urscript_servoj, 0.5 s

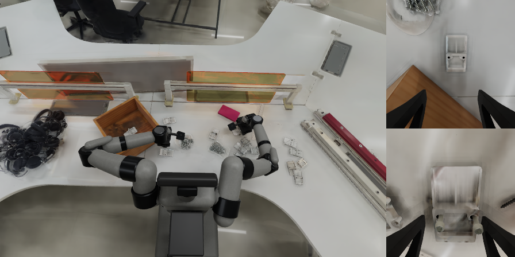R joints -27 45 -24 -76 -41 -14 -77, 498 -343 18, -1 0 -100, 95 31 -1, 61. L joints -54 60 -71 -138 -16 65 -68, 337 136 151, 2 2 -100, -100 4 -2, 57. Camera -163 -9 1229, 48 -1 -88, 2 -100 2
servoj([-0.4681, 0.7822, -0.4136, -1.3343, -0.7078, -0.2481, -1.3448]) # right
rq_move(81) # right
servoj([-0.9343, 1.0438, -1.2412, -2.4085, -0.2806, 1.1380, -1.1954]) # left
rq_move(94) # left

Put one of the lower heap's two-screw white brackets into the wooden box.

servoj([-0.4640, 0.7802, -0.4103, -1.3356, -0.7131, -0.2571, -1.3406]) # right
rq_move(78) # right
servoj([-0.9376, 1.0446, -1.2383, -2.4046, -0.2676, 1.1412, -1.2123]) # left
rq_move(91) # left
